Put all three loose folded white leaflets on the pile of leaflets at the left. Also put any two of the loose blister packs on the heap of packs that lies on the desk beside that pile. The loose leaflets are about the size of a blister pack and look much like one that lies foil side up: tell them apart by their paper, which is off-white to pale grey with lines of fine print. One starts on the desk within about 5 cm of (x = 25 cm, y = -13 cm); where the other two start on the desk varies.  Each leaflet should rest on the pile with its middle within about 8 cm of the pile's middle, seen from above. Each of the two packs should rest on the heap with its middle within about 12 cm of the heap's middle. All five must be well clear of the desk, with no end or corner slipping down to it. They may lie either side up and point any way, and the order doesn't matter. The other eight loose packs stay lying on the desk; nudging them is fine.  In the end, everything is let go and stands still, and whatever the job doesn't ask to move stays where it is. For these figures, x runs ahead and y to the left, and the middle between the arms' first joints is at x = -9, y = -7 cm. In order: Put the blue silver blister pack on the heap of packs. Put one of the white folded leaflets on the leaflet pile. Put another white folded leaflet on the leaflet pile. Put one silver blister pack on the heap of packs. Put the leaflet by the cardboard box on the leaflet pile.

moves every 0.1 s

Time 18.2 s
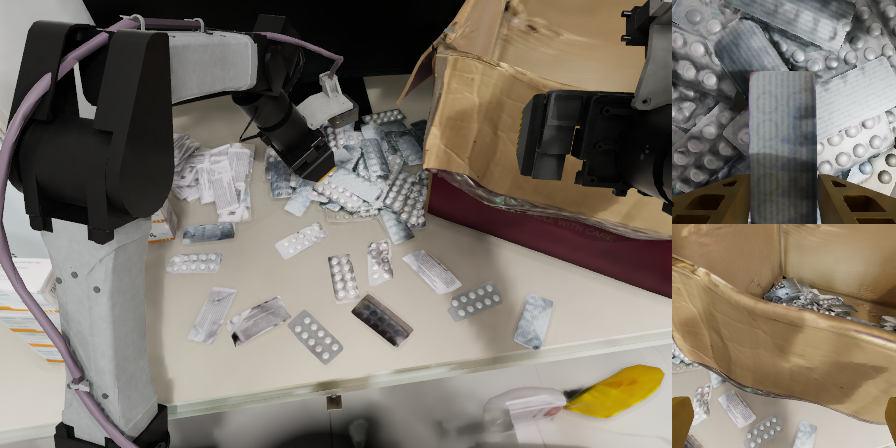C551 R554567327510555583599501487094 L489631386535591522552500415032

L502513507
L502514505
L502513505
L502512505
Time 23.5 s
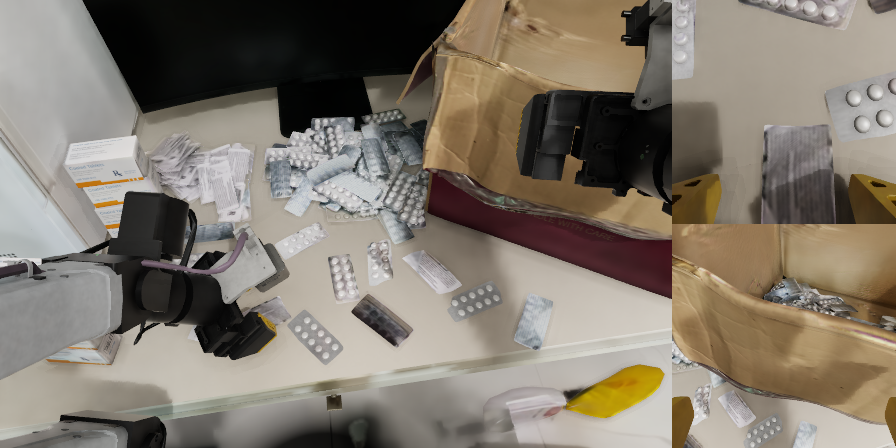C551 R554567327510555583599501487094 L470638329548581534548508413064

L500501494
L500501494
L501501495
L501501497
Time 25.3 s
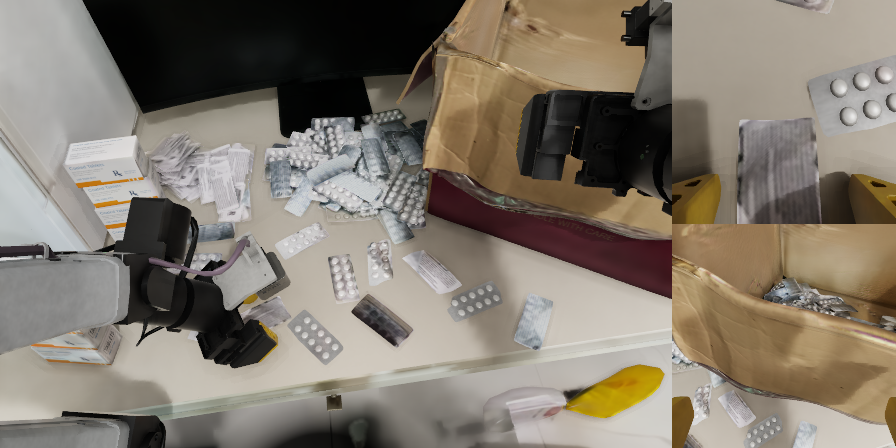C551 R554567327510555583599501487094 L470642326552581527545500411055

L497507497497501503465
L496507497497500504484
L496508496496500504491
L496508496496500504490
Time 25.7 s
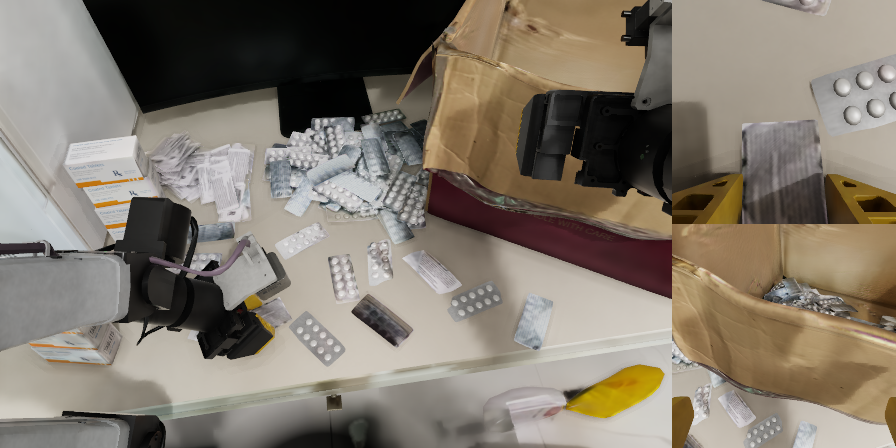C551 R554567327510555583599501487094 L471642326553581526544500410040

L496509496496499504490
L496498500502498503490
L496487503508496502490
L496479503514496501490
L497475503517497500490
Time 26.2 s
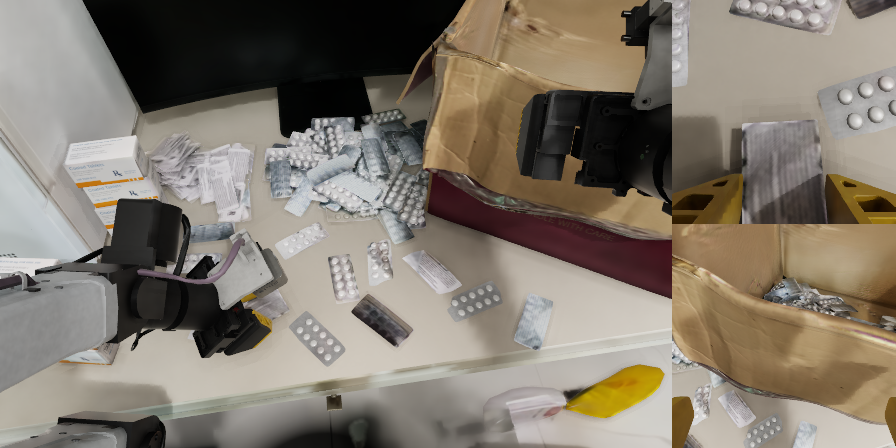C551 R554567327510555583599501487094 L470636327552577537545512412040

L498486500509497500490
L498496500502497501490
L498503499498497501490
L498505498497498501490
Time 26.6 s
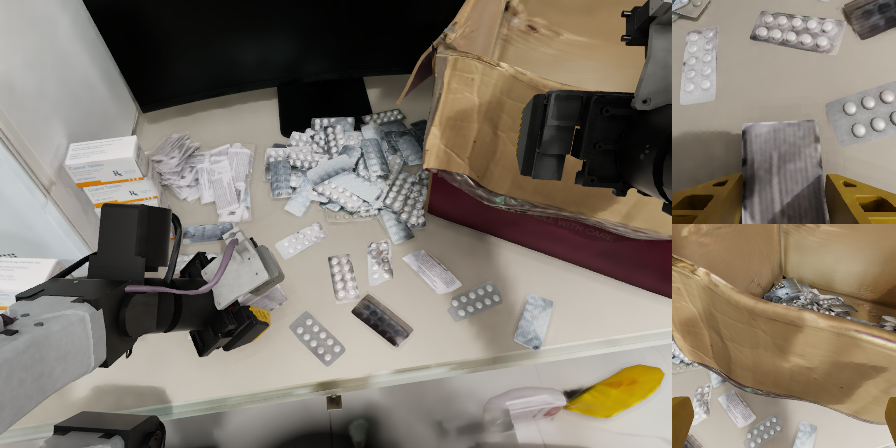C551 R554567327510555583599501487094 L470633328553573543546518413040

L498505498497498501490
L498504498497498501490
L498503499
L498502499
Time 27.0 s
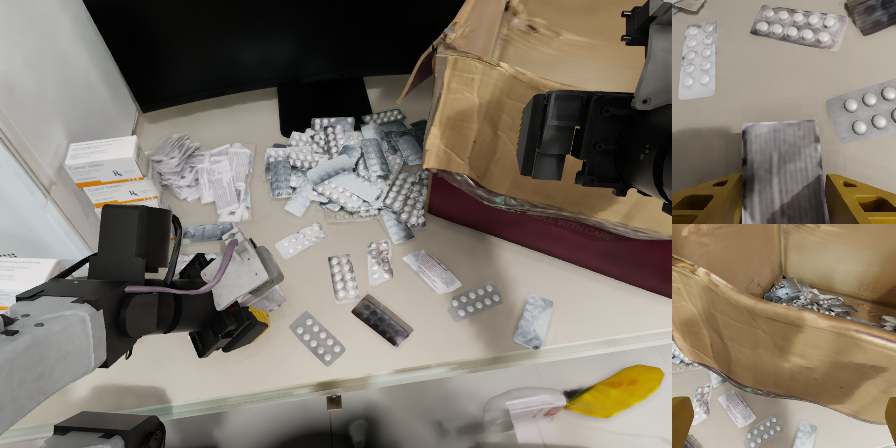C551 R554567327510555583599501487094 L470633328552574543547518414040

hold
hold
hold
hold
L498490512500495499505
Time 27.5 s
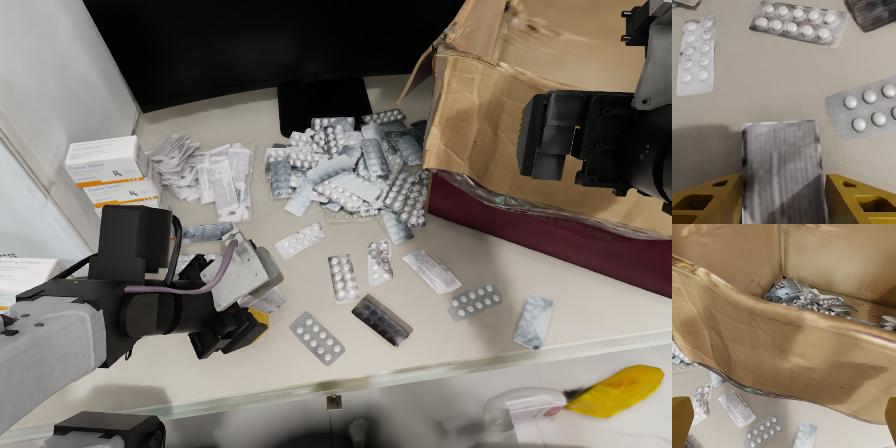C551 R554567327510555583599501487094 L469634328551574543548517414040

L496480524500490497500
L492468543500483497500
L490460555501479498500
L488467555500477499500
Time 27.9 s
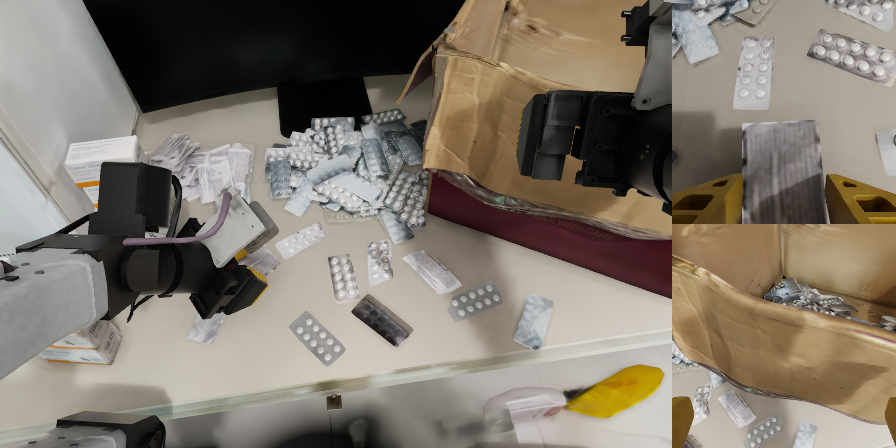C551 R554567327510555583599501487094 L468626339545575549561514422040

L487477550499478500500
L488483546499479500500
L489486547500480500500
L489487548501481500500
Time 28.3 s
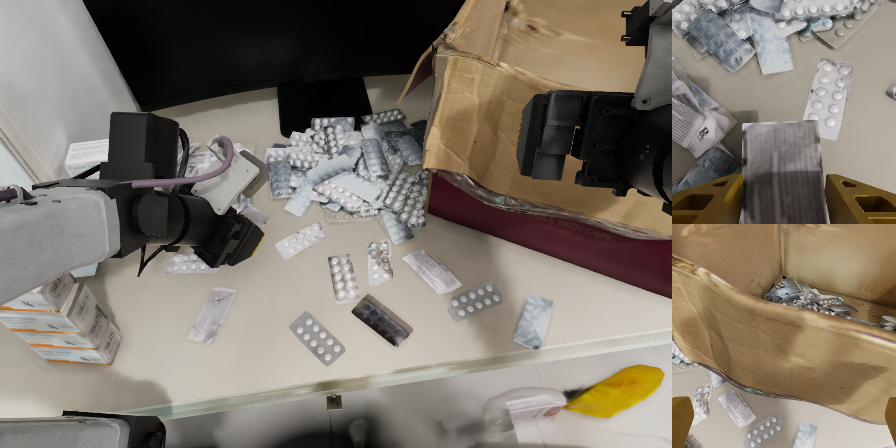C551 R554567327510555583599501487094 L464623354534577554576512436040

L489489547501481500500
L489490547501481500500
L489490549501481500500
L490490547502482500500
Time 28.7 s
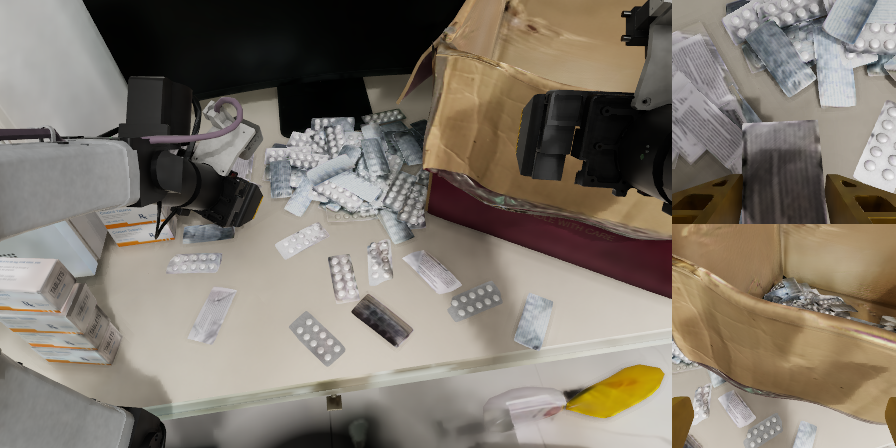C551 R554567327510555583599501487094 L461623367523578558587510451040

L489490547502481500500
L489491547502480500500
L489492545502481500500
L486496544502481500500
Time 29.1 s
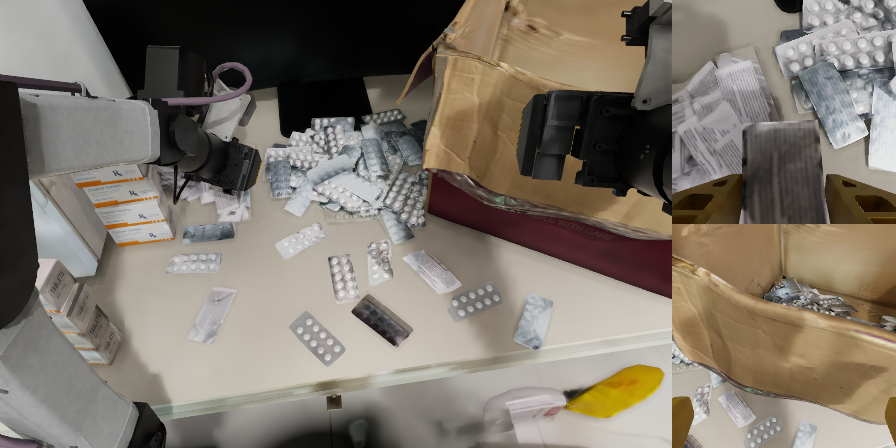C551 R554567327510555583599501487094 L458622381513578561594510468040

L484499544502481500500
L483501541502481500500
L478506538502481500500
L474508535502481500500
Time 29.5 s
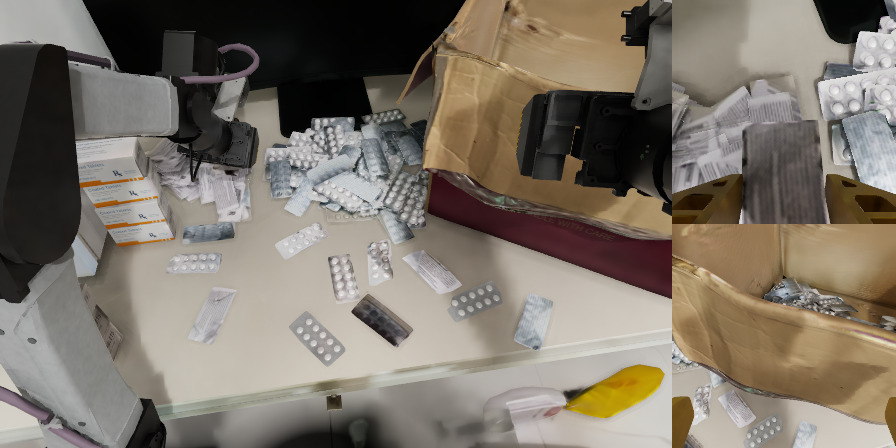C551 R554567327510555583599501487094 L454625393503579561598509484040

L474509533502483500500
L476506528503485500500
L480505523504488500500
L484504519504490500500
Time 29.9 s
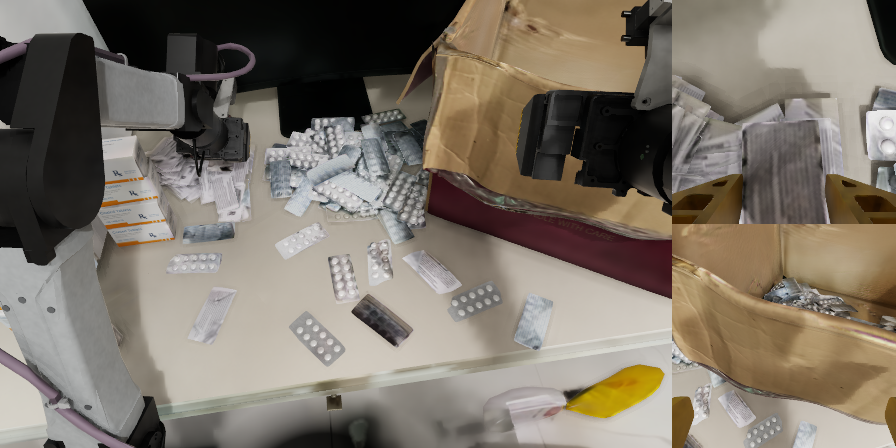C551 R554567327510555583599501487094 L449630399495579561600508497040

L486505517503491500500
L487505515503492501500
L488503514503493501500
L489501513503494501500
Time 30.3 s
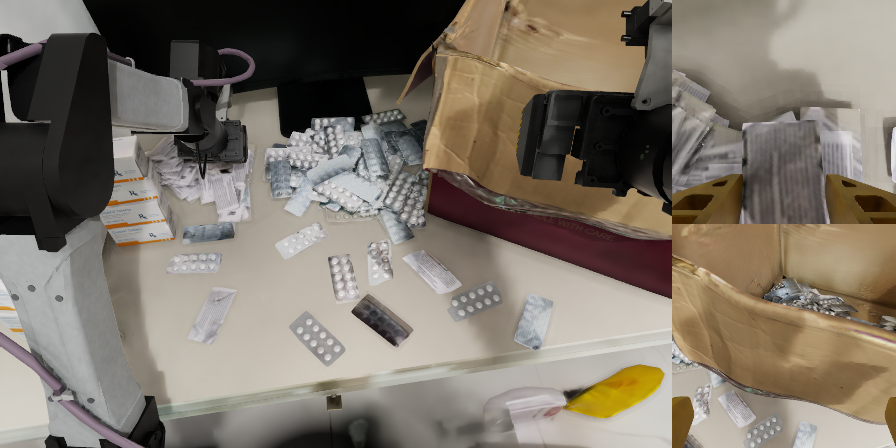C551 R554567327510555583599501487094 L447633401492579560600508503040

L489500513503494501500
L490501512503496501500
L492503510503497501500
L493501509503497501500
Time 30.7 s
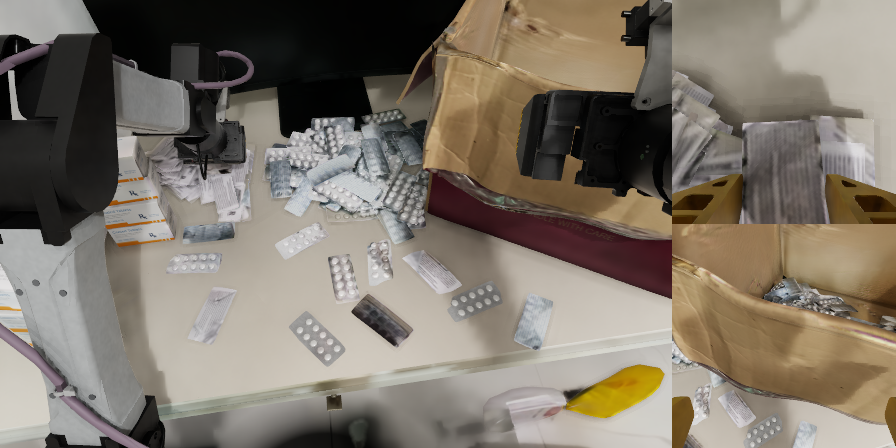C551 R554567327510555583599501487094 L446635403491579561600507506040

L494500507502498501500
L494499506
L494499506
L494499506
L494499506
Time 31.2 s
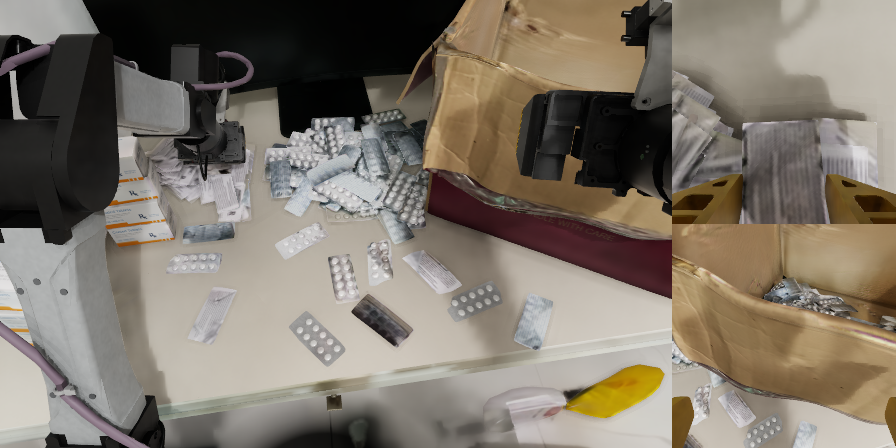C551 R554567327510555583599501487094 L445635403490579561600507507040

L495498506
L497497505
L499496503
L500498501
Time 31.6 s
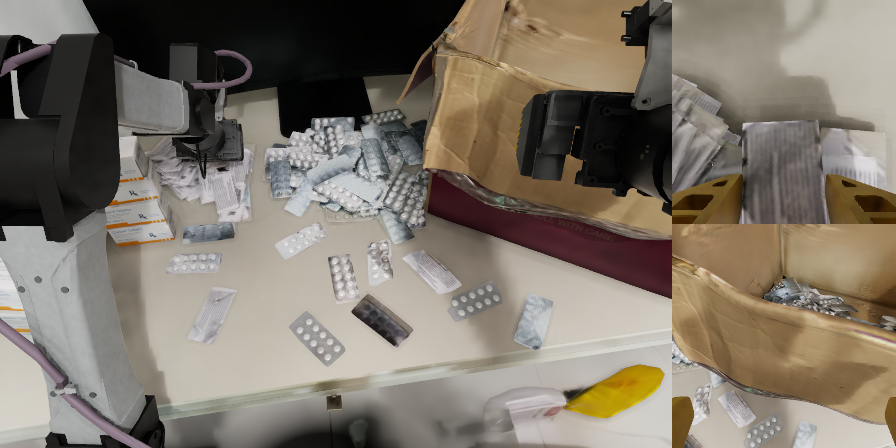C551 R554567327510555583599501487094 L444635404489578562599508508040

hold
hold
L500499500500500500514
L500499500500500500514
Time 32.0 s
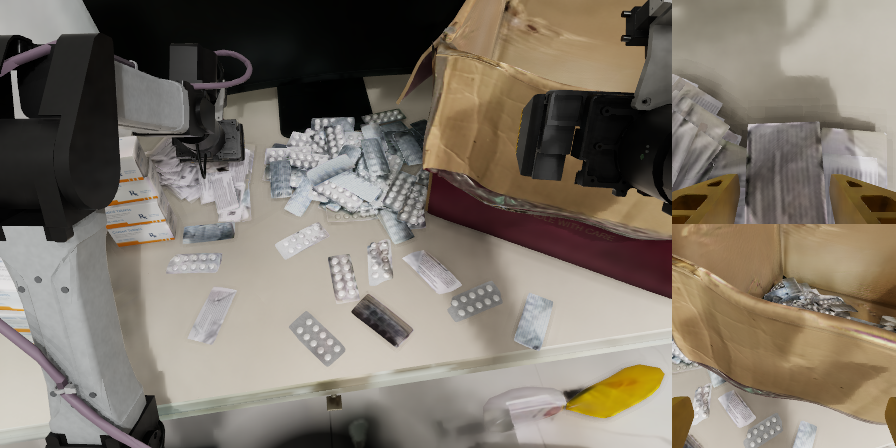C551 R554567327510555583599501487094 L444635404489578562599508508048

L500499500500500500509
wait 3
L500491500502500500500
L500483500503500500500
L508475491504501500500
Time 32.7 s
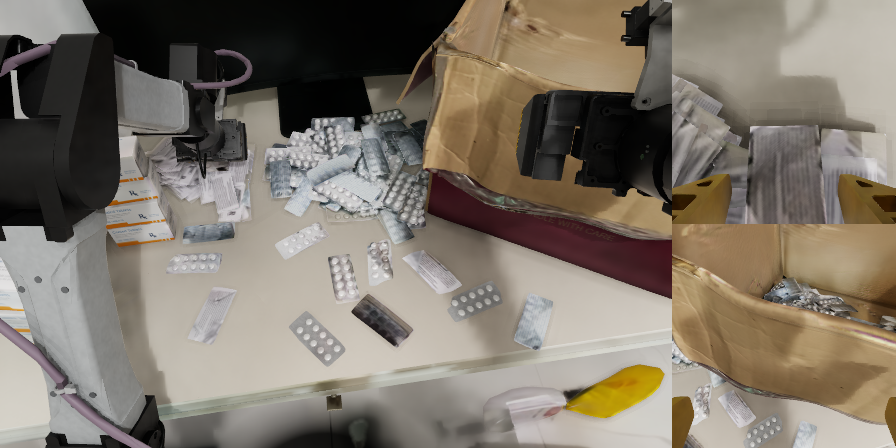C551 R554567327510555583599501487094 L444635404489578562599508508053

L517467481505503500500
L522468469504504499507
L529477462501505499507
L531489458498506499500
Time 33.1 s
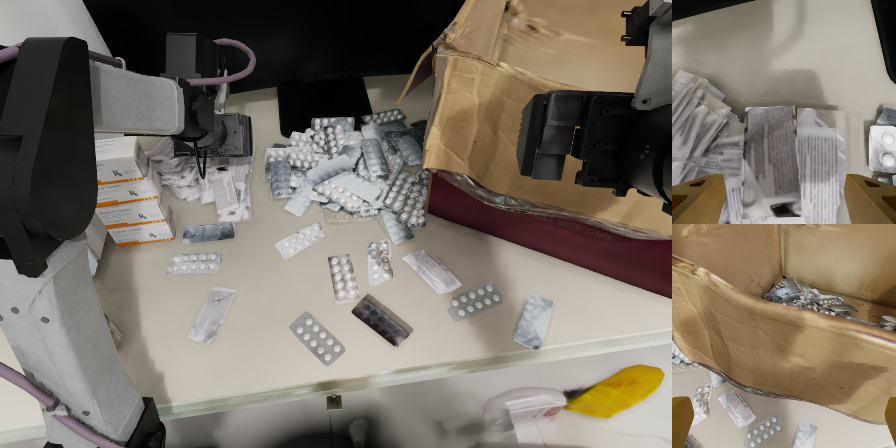C551 R554567327510555583599501487094 L448626399490575566600508506059

L522497467498504499500
L516498465498503499500
L514496460497504499500
L516493453497505499500
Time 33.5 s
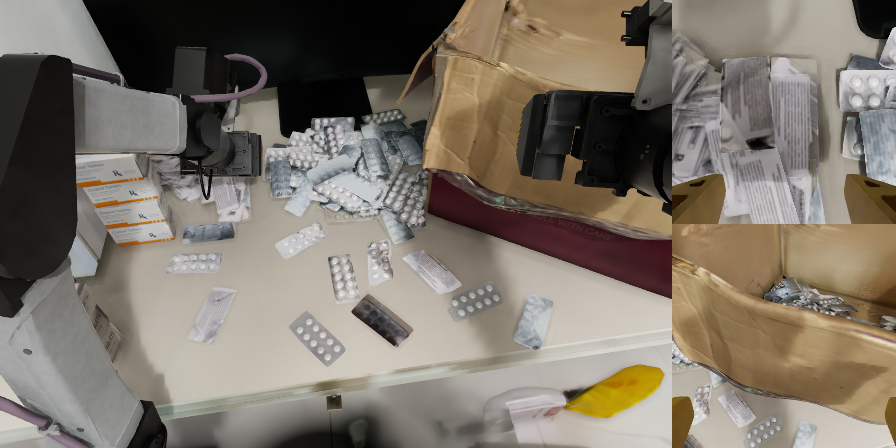C551 R554567327510555583599501487094 L454626386494578563600508501059

L514492466499504499500
L510495465499505498500
L506500458497506498500
L506501449496507498500
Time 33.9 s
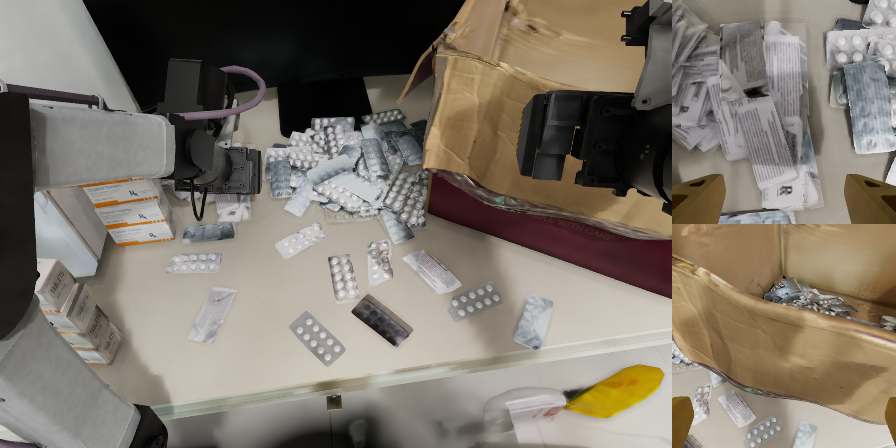C551 R554567327510555583599501487094 L454624375495578562600507498059

L508499463497507498500
L507499464497508498500
L506503458496509499500
L504504449495510499500
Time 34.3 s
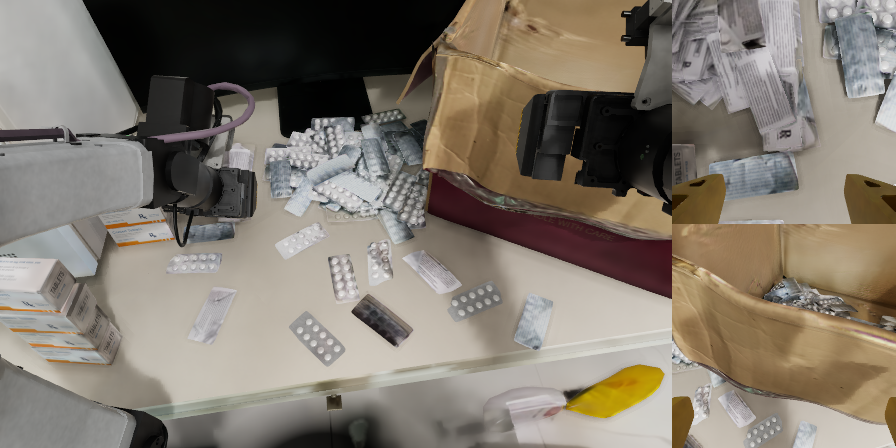C551 R554567327510555583599501487094 L454623364498580560600507493059

L504502463498508498500
L503504464498508498500
L502509458496509498500
L500511450495510499500
